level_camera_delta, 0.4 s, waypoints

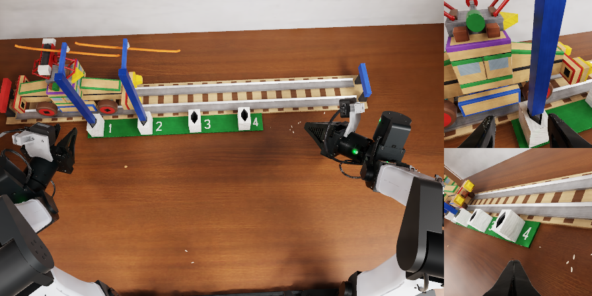R 206 794 373, -76 32 57, 62 62 47, 0. L -369 783 358, 24 23 94, 97 -1 -24, 40. Camera 899, 0 93 37, 100 0 0

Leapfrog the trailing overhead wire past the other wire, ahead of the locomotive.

R500500500500500500500 L526529504500471499501
